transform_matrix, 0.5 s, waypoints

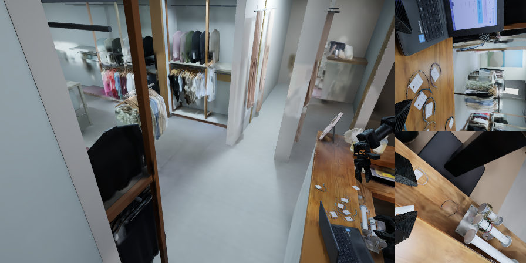R 257 -152 261, -31 41 -86, 82 58 -2, 41. L 266 234 265, 96 -11 -27, -11 -99 1, 95. Camera 736 1423 1361, 40 -76 -51, -88 -47 0
right matrix: -0.488 0.818 -0.305 0.257 0.707 0.575 0.411 -0.152 0.512 -0.016 -0.859 0.261; gripper: 0.041
left matrix: 0.267 -0.113 0.957 0.266 -0.020 -0.994 -0.111 0.234 0.963 0.010 -0.268 0.265; gripper: 0.095

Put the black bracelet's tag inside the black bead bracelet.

right matrix: -0.578 0.744 -0.336 0.309 0.645 0.668 0.372 -0.172 0.501 -0.002 -0.866 0.270; gripper: 0.054
